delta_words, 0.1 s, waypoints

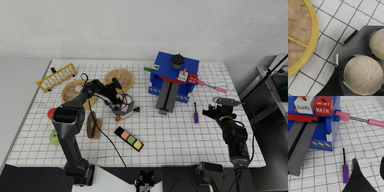R 355 651 367, 10 58 81, 99 1 -13, 32. L -145 831 530, 43 87 25, 52 -1 -85, 68. Camera 910, 2 84 55, 100 -2 0

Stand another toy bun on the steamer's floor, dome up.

R right 0 tipright 1 L down 4 away 2 tipaway 1 ccw 1 tipleft 1
